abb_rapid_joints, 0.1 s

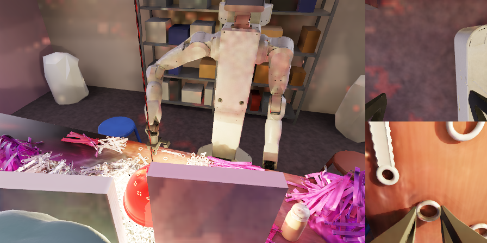R joints 31 -52 4 107 39 -18 66, 285 -432 13, 0 0 -100, 100 -5 0, 26. L joints -28 10 -2 -61 0 23 2, 116 333 -320, 18 8 -98, -12 -99 -10, 89. Torso joints -213. Base. Camera 1266 32 986, -79 -22 -57, -27 96 0
T_ROB_R: MoveAbsJ [30.7,-52.3,4.3,106.7,38.5,-18.5,65.7], vmax, fine, tool0;
T_ROB_R: g_MoveTo 26.3;
T_ROB_L: MoveAbsJ [-27.6,10.5,-2.1,-60.6,0.4,22.8,2.2], vmax, fine, tool0;
T_ROB_L: g_MoveTo 89.3;
Set_torso [-213.0];
Set_base [0.0,0.0,0.0];

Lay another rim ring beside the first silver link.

T_ROB_R: MoveAbsJ [30.9,-52.4,4.2,107.1,38.5,-18.8,65.8], vmax, fine, tool0;
T_ROB_R: g_MoveTo 13.5;
